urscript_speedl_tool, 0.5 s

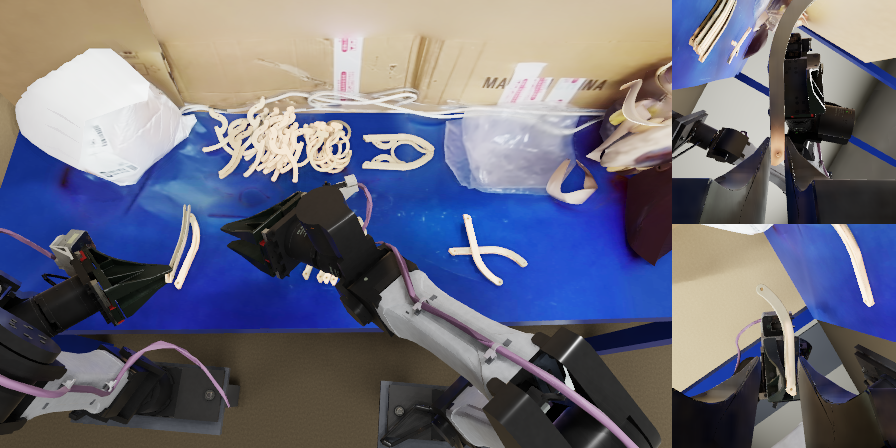R -135 669 216, -77 46 44, 18 82 -54, 28. L -232 666 160, 78 24 58, -10 -87 49, 10. Camera 815, 1 94 33, 100 -1 0

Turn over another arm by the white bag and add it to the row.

speedl(in_tool([-0.024, 0.001, 0.030, 0.00, -0.01, 0.01]), a=5) # right
rq_move(173) # right
speedl(in_tool([-0.011, 0.001, 0.013, -0.01, 0.01, -0.02]), a=5) # left
rq_move(255) # left
